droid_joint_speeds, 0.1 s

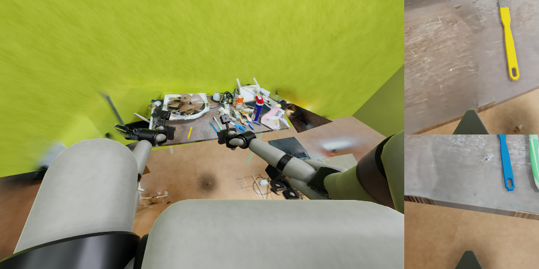R joints -18 23 -41 -89 40 27 19, 603 -45 144, 74 27 -61, 34 -94 -1, 0. L joints 0 26 -2 -106 21 44 -6, 613 240 161, 77 -16 -62, -20 -98 0, 0. Torso joints 705. Base. Camera 63 59 702, 69 1 -72, 1 -100 0

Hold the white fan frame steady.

[0.00, 0.00, 0.00, 0.00, 0.00, 0.00, 0.00, 1.00, 0.00, 0.00, 0.00, 0.00, 0.00, 0.00, 0.00, 1.00, 0.000, 0.047, 0.011, 0.00]
